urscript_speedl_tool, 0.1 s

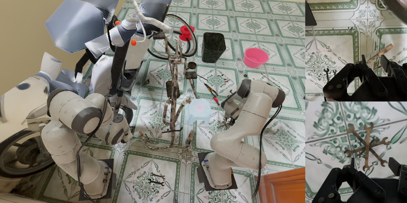R 694 1323 598, 0 100 0, 37 0 93, 74. L -217 1154 389, 0 100 -1, 20 1 98, 39. Camera 1434, -2 85 53, 100 2 0

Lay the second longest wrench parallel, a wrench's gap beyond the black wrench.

speedl(in_tool([0.009, 0.000, 0.101, 0.00, 0.00, 0.00]), a=5) # right
rq_move(115) # right
speedl(in_tool([0.000, 0.000, 0.000, 0.00, 0.00, 0.00]), a=5) # left
rq_move(144) # left
